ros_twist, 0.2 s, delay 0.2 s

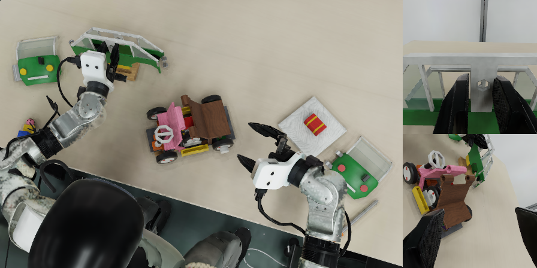R 284 -134 203, 28 90 -33, 75 1 67, 67. L 412 231 140, 98 18 -1, 18 -98 -1, 20. Camera 55 -128 928, 28 11 -95, 36 -93 0

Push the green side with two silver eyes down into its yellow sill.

right_twist: {linear: {x: 0.000, y: 0.000, z: 0.000}, angular: {x: 0.00, y: 0.00, z: 0.00}}
right_gripper: {position: 0.068}
left_twist: {linear: {x: -0.014, y: -0.036, z: 0.175}, angular: {x: -0.01, y: -0.18, z: -0.36}}
left_gripper: {position: 0.000}
